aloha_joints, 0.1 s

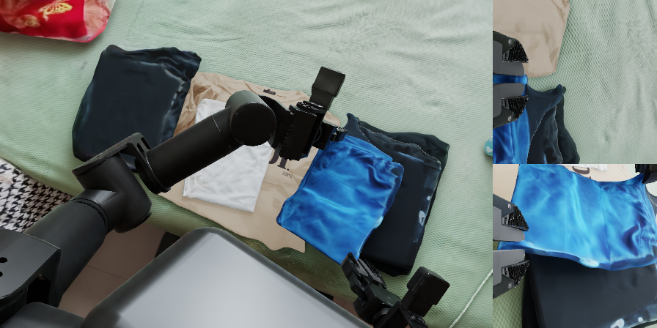R joints 57 -19 -15 -146 -55 49 -16, 193 -225 123, 53 22 -82, -9 -95 -30, 10. L joints -32 10 -45 -86 81 47 50, 475 -86 129, 44 -35 -83, -22 -94 27, 9. Camera 158 23 935, 21 7 -98, 32 -95 0
[-0.561, 0.177, -0.787, -1.502, 1.417, 0.825, 0.881, 0.11, 0.998, -0.327, -0.269, -2.549, -0.951, 0.864, -0.279, 0.12]

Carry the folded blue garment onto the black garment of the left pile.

[-0.564, 0.177, -0.782, -1.504, 1.417, 0.822, 0.881, 0.00, 0.998, -0.328, -0.270, -2.549, -0.952, 0.864, -0.279, 0.00]
